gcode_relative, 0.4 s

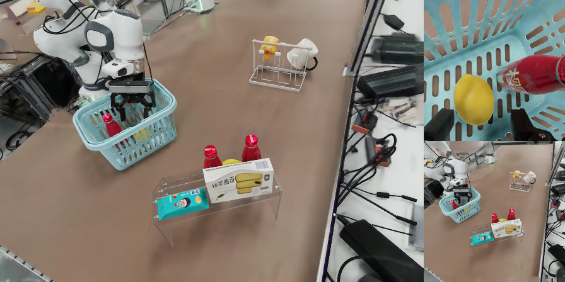R 282 -139 99, -6 -33 -94, -82 -52 24, 64. Camera 876 -620 727, -33 57 -75, 91 39 -11

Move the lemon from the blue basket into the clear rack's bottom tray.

G91 G1 X3.1 Y0.5 Z-10.5
